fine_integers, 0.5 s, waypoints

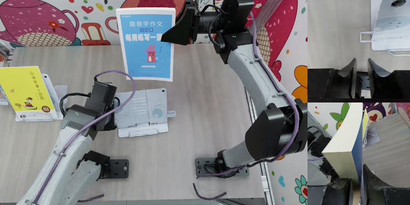R 351 -2 356, 3 100 0, 90 -3 -44, 14. L 156 200 119, 37 8 -93, 4 -100 -7, 20. Camera -23 28 810, 35 0 -94, -2 -100 -1
35085,-159,35593,-14050,-8512,-8908,1397,15586,20040,11944,-30092,-377,-5732,1970

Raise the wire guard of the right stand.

35076,-156,35616,-14044,-8519,-8915,0,18791,24956,13124,-31442,6036,-4763,1990
